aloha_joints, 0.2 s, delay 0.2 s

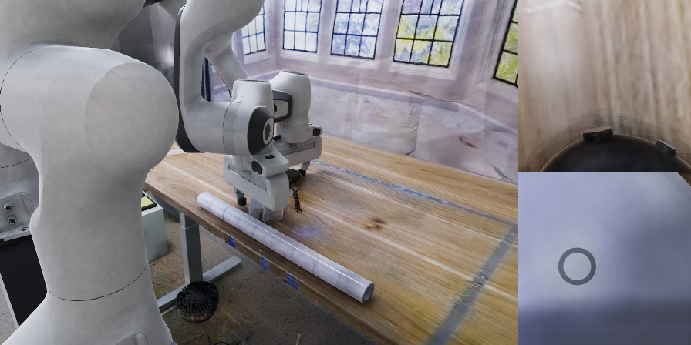R joints 12 23 6 -150 -14 172 83, 388 -100 23, -1 0 -100, -12 -99 0, 75. L joints -26 49 2 -97 -3 145 -60, 608 -22 12, 0 0 -100, 99 -12 0, 76. Camera -106 -632 418, 64 66 -39, 72 -69 0
[-0.458, 0.847, 0.039, -1.691, -0.054, 2.531, -1.055, 0.98, 0.217, 0.396, 0.099, -2.612, -0.238, 2.994, 1.449, 0.96]

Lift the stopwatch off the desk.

[-0.458, 0.849, 0.039, -1.687, -0.055, 2.531, -1.052, 0.91, 0.217, 0.396, 0.098, -2.609, -0.238, 2.995, 1.449, 0.96]
